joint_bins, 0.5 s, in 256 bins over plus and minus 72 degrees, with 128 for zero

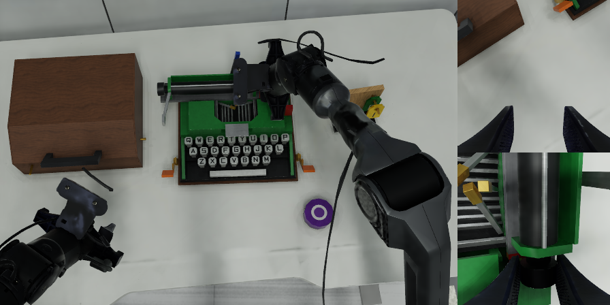R joints 22 128 -100 0 43 -70, 501 -121 81, 38 16 -91, 93 -3 38, 26. L joints -31 66 -31 10 30 -6, 229 185 140, 46 -19 -86, -53 -84 -9, 36. Camera 23 -17 946, 37 -2 -93, -7 -100 0

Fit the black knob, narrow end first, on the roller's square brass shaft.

128 128 127 127 129 128 104 128 128 128 128 128 128 93
